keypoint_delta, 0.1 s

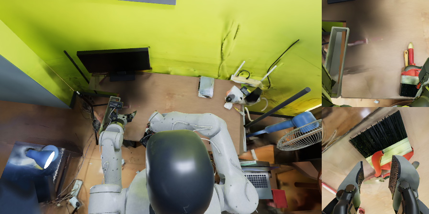R -69 1272 270, -18 98 -7, -74 -9 67, 36. L -223 1075 369, 11 57 81, 99 -2 -12, 121. Camera 1359, -1 94 34, 100 1 0

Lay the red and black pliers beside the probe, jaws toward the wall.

R512521515504501497498500504 L500500500
